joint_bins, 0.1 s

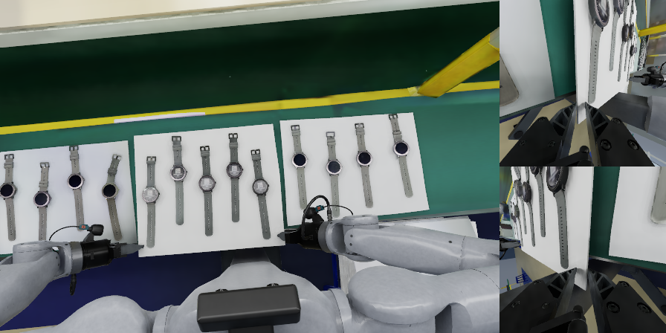R joints -70 -8 1 -131 105 11 -10, 107 -97 42, 4 64 -77, 0 -77 -64, 16. L joints 31 6 35 -96 -87 22 -48, 110 303 42, 1 -75 -66, -3 -66 75, 13. Camera 159 -9 990, 16 -2 -99, -10 -100 0

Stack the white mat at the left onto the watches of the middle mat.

128 128 128 128 128 128 128 0 128 129 128 128 128 128 128 0
